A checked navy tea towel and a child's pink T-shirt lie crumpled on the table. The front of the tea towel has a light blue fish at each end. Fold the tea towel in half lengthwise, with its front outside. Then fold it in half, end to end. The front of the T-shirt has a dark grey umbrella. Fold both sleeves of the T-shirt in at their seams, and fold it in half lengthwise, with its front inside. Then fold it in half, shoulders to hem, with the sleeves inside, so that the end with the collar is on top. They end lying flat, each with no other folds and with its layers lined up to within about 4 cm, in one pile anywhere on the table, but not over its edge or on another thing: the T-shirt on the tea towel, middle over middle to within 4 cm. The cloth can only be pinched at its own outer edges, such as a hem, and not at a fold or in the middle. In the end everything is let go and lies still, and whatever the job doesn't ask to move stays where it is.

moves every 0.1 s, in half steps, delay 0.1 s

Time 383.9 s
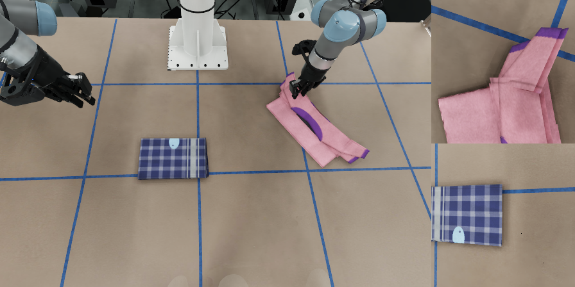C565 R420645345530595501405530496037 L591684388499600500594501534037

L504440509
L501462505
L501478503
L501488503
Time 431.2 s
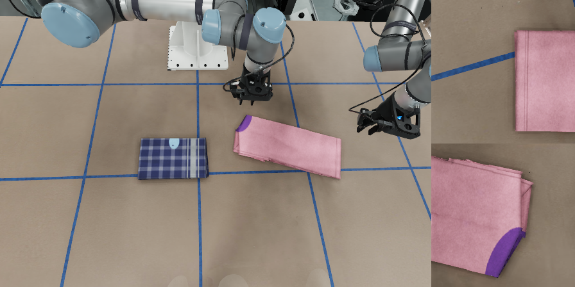C565 R538675370500600500400500503037 L637675344499600500404499527037

R472624383502518501500 L458626449498494499500
R475622391500518500500 L462626454
R479618403500516500500 L465622460
R484600430500512500500 L475606471
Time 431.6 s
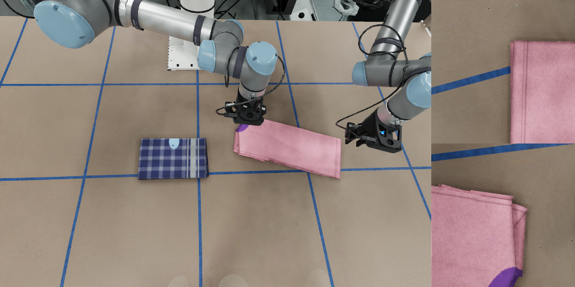C565 R535689358500600500400500510037 L633689338500600500403500525037

R490586454500508500500 L484590484
R493564473 L492568490
R498548485 L496552495
R499530490500500500463 L498534499501498498463
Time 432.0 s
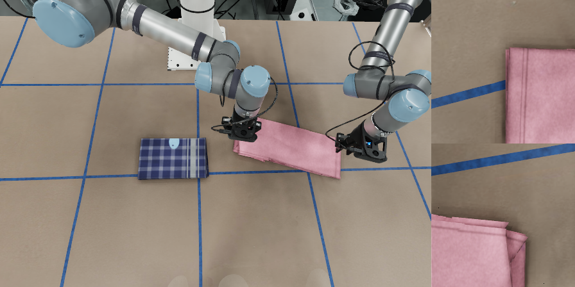C565 R534700351500600500401500514037 L631700335500600500403500524037

R499516495500500500463 L500520500501498498463
R498512496500500500463 L500512500501498498463
R492510498 L502506501
R491510499501500503476 L504502505501498498472
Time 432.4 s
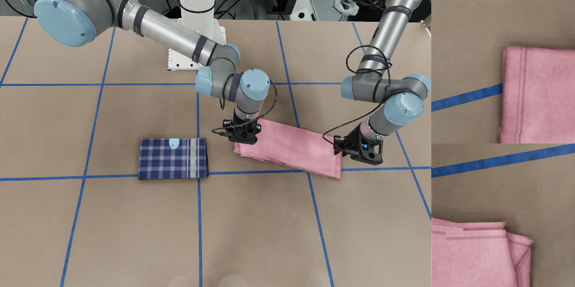C565 R535701350501600500401501514021 L630702335500600500403500524022

R486504503502500501481 L503496511502500501483
R487504502502500501488 L502498508500500500488
R489504503502500501488 L502498508500500500488
R489504503501500503488 L501498505500500500488
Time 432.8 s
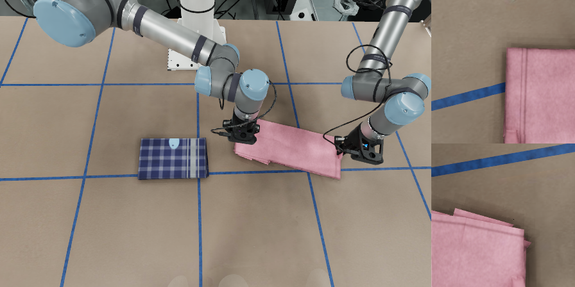C565 R534701351501600500401501514012 L630702335500600500403500524012

R491504499 L501500503
R491504499
R494504499
R494504499
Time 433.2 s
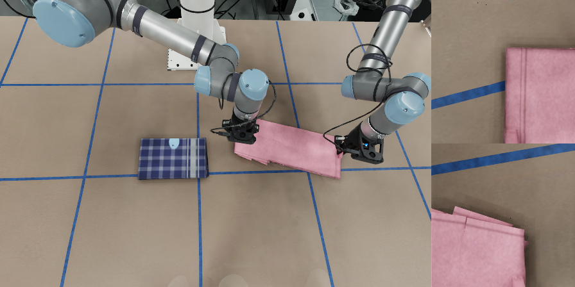C565 R533701351500600501401500514012 L630701335500600500403500524012

R496504500
R496504500
R497504501
R497504501
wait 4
R496484500 L497480501
R494464499 L495462501
R488416497 L488414500
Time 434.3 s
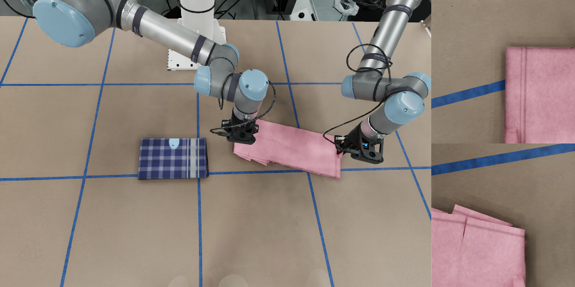C565 R532701351499600501401499514012 L630701336500600500403500524012

R487370494 L484370500
R473332491 L472336500
R462310489 L461312500
R433308483 L434310500
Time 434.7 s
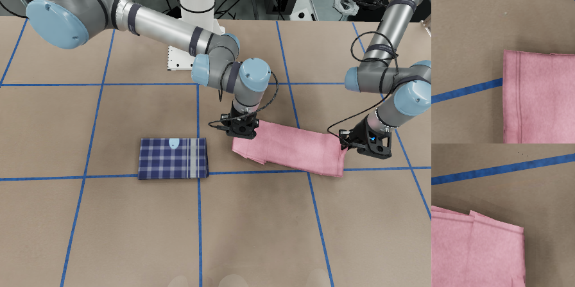C565 R530689350499600501401499514011 L628688336500600500403500524012

R408312478 L409314499
R378334471499498497490 L379336499
R355352466 L357354498500496500490
R330390461499490497490 L333392498500492500490
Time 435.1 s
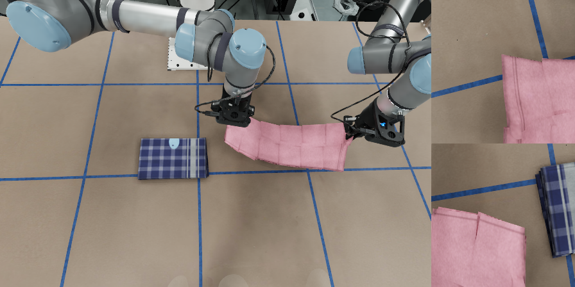C565 R520667348499600501401499513011 L618667335500600500403500524012

R313420457499486497490 L314422498500490500490
R299450454499480497490 L300454499500486500490
R291470451499476497490 L290474500500484500490
R287482451499474497490 L284486498500482500490
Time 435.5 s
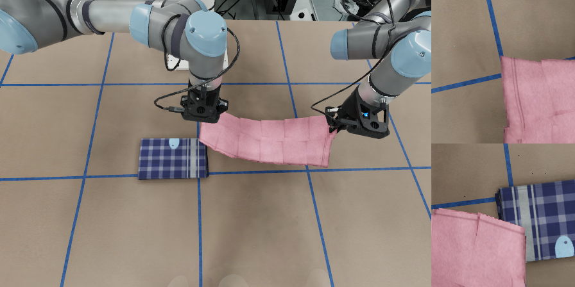C565 R498657343499600501400499508011 L597656335500600500402500520012

R285488450499472497490 L281492499500482500490
R285490450498472499490 L279496498500482500490
R283492449500472500490 L281498499500482500490
R285492450498472499490 L279498498500482500490
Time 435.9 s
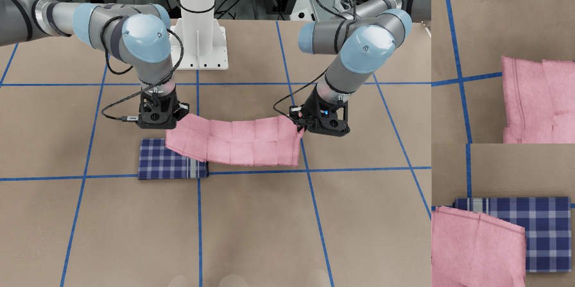C565 R472656337500600500400500497011 L571655334500600500401500513012

R283492449499472497490 L279498498500482500490
R283492449499472497490 L279498498500482500490
R283492449499472497490 L279500498500482500490
R286498448499474497490 L282504497500482500490
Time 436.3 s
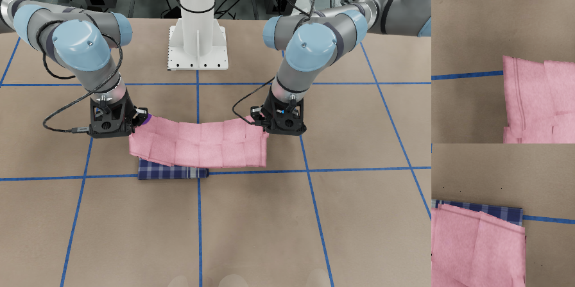C565 R446656331500600500401500486011 L544655334500600500400500505012

R288504449499474497490 L284510498500482500490
R300528452499478497490 L296534498500486500490
R310550455498484499490 L304556499500488500490
R345574463498488499490 L338584498500492500490
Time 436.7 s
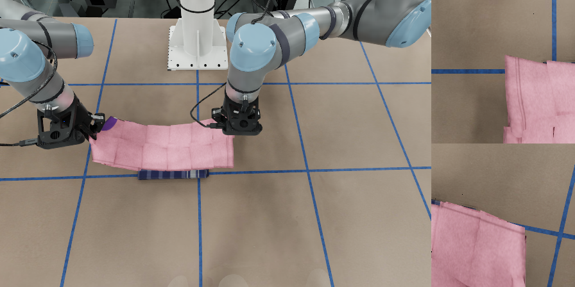C565 R420657324500600501403500476011 L519657334500600500400500498012

R373592470498494499490 L370604499
R416600480 L413618501
R450602486 L446626500
R475602492 L471630501
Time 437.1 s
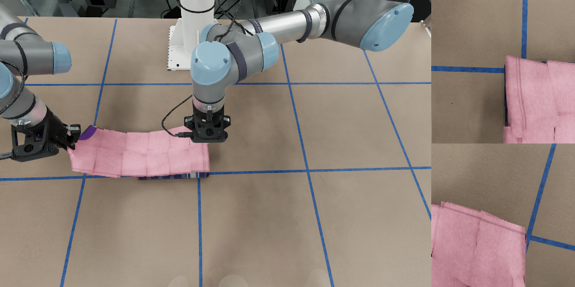C565 R403668321500600500404500472011 L503668333500600500400500495012

R492604498 L486632501
R498602499 L493630500
R503600499 L497628501
R504584500 L499608502
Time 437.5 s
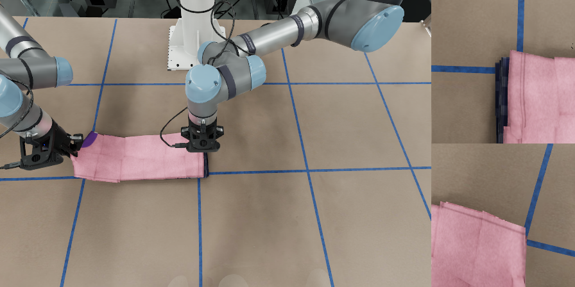C565 R401680320500600500404500472011 L500684333500600500400500495012

R505568499 L499588502
R507544500 L499560502500500500518
R507526500 L497536501500502500518
R508512498 L498518499500502500518
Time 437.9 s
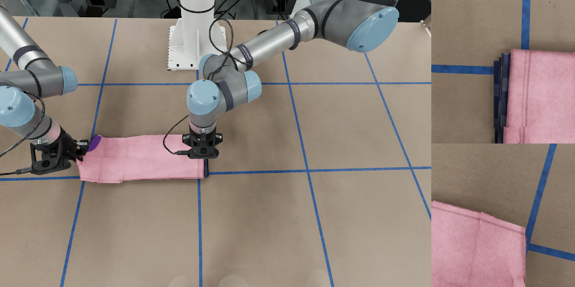C565 R400689320500600500404500473011 L500695334500600500400500495012

R508504498 L498508499500500500518
R508500498 L498504499500500500516
R508500498
R507498500
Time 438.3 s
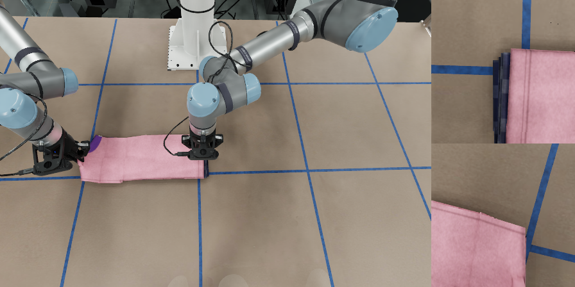C565 R401690320500600500404500472011 L500697333500600500400500495030

R504498500
hold
hold
hold
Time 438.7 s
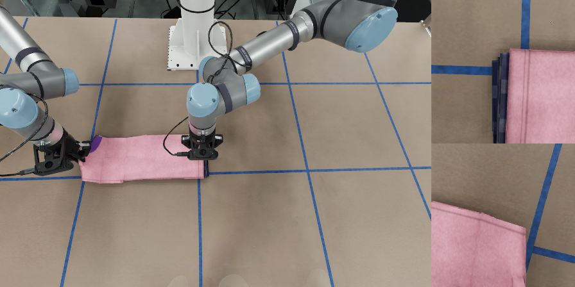C565 R402690320501600500404500472011 L500697333500600500400500495030

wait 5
R503486499502502501490 L502482501
R507470500502504501490 L502464501
R523430500501508503490 L521430501
R540394499500512504490 L544406501
R561364499499516509490 L591398501
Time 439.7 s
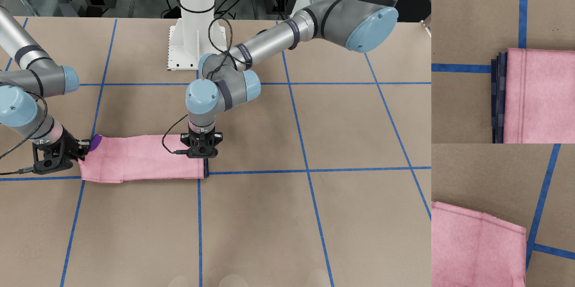C565 R402687321500600500404500474011 L500693334500600500400500495030

R577344500500516512490 L629400503
R596340500499516518490 L665408506
R611340502497516521490 L688416506
R629352503496516526490 L701422507
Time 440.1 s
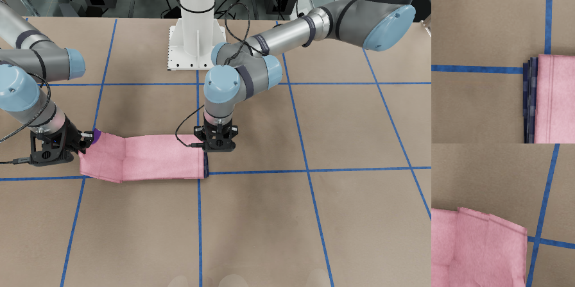C565 R411670321495600501402495480011 L513681334500600500400500495030

R641364506496514530490 L707424508
R656386508495514535490 L710426508
R665402509496514537490 L712426509
R664426510494512536490 L712426509500502500500
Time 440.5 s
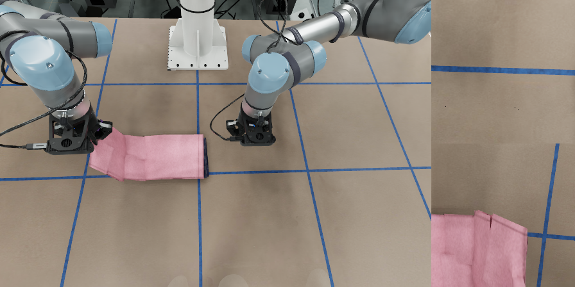C565 R427654321483599500402483486011 L537672335500600500400500495030

R660446510494512536490 L712426509
R654466509494510534490 L711426510
R647480507495510532490 L711428510
R640498507495510532490 L706430510
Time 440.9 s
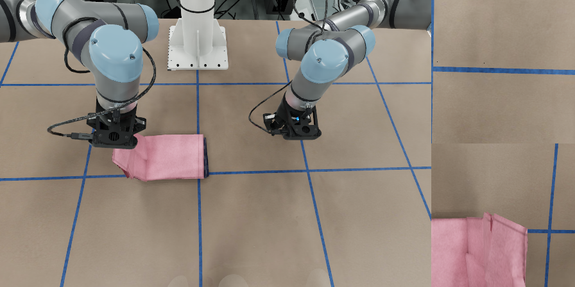C565 R446647322468595499405468492011 L562663336500600500400500496030

R638510508494510529490 L700430509
R633526508494510529490 L668442508
R630538506493510526490 L636452507
R625552505494510522490 L592468506
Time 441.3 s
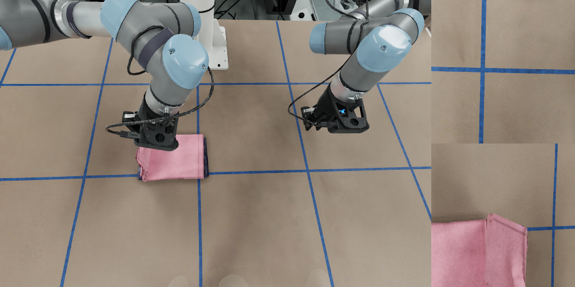C565 R462648323457590499410457497011 L585655337500600500400500496030

R621562505492510516490 L556480504
R618574506494510510490 L531488502
R614582505494510506490 L516494500
R611600506493510503490 L510496499
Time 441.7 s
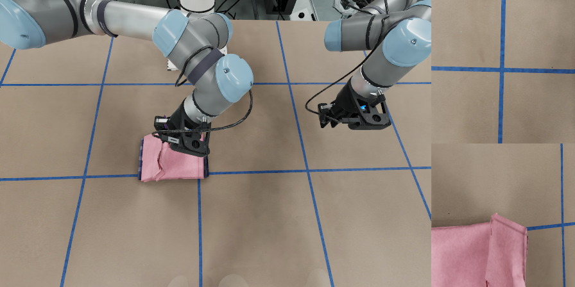C565 R477655323450586499414450502011 L594652337500600500400500496030

R611614506493510500490 L505498499
R605628505491510499490 L504498500
R597638505491512499490 L503500499
R584638504491512499490
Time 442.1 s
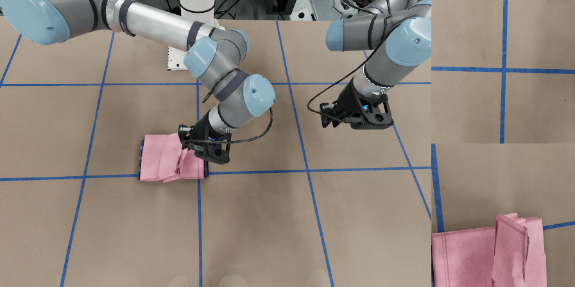C565 R489668324449586499414449507011 L595652337500600500400500496030

R570632505493512500490
R552610503494508499490
R537586504496506500490
R526556504496504500518
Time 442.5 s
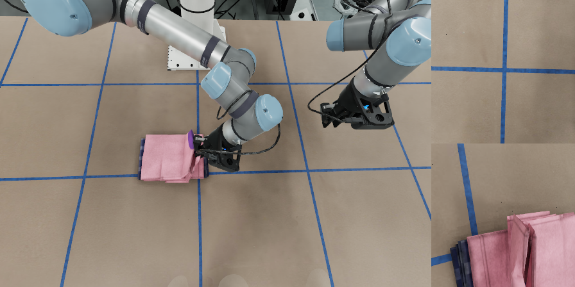C565 R498684324449586499415449512011 L595652337500600500400500496030

R517534503498502499518
R511516502498502499518
R509508501498500499518
R506502501500500500511
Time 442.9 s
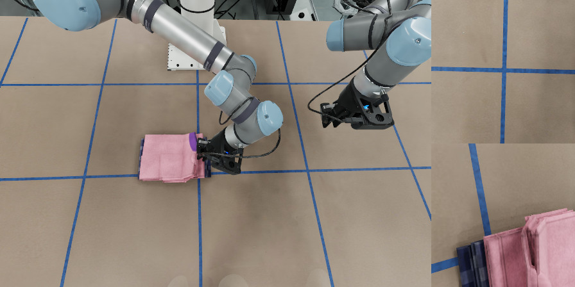C565 R499690324449586499415449514024 L595652337500600500400500496030

R506500501
R504498500
R504498500
hold
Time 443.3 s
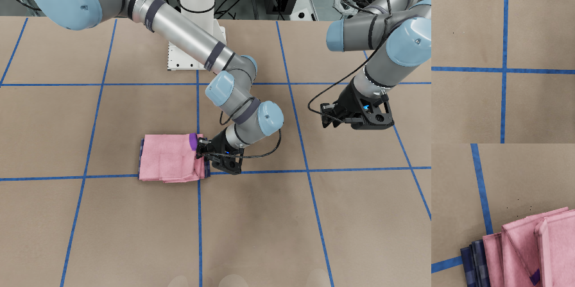C565 R500690324449586499415449514029 L595652337500600500400500496030

hold
hold
hold
hold
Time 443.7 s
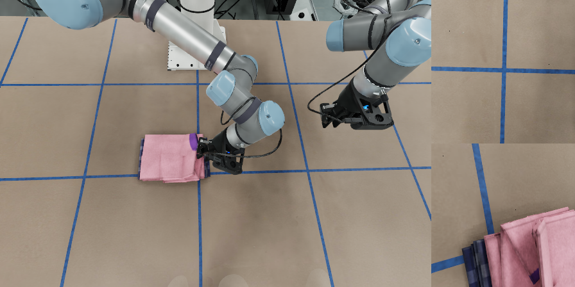C565 R500690324449586499415449514029 L595652337500600500400500496030

hold
hold
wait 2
R496482500500500496500
R493464500500500493500
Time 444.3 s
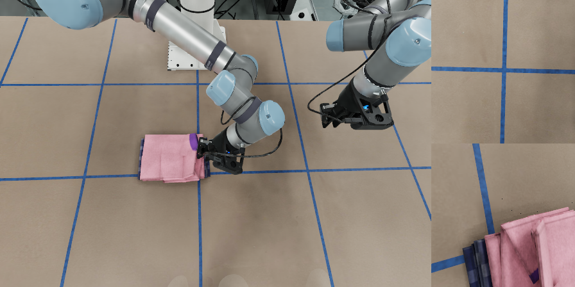C565 R501689324449586498415449514029 L595652337500600500400500496030

R474426508501498482500
R457390514500496472500
R425368534505492461507
R395358554506488452507
